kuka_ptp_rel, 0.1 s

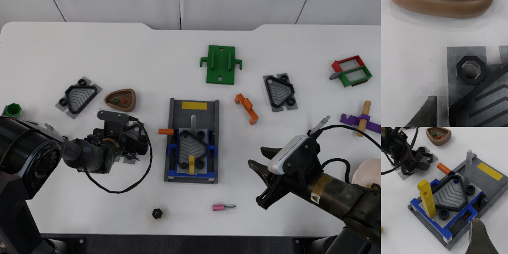R joints 45 40 -23 -7 22 8, 179 -144 252, 57 58 -58, 68 -73 -6, 33. L joints -27 114 -30 -21 -26 5, 319 184 21, 57 -10 -82, -17 -99 1, 99. Camera -1 1 858, 38 0 -92, -1 -100 0

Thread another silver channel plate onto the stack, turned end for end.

R: GRIP(32.5)
L: PTP_REL {A1 -0.69, A2 -2.93, A3 1.34, A4 -2.31, A5 1.25, A6 1.83}
L: GRIP(98.4)
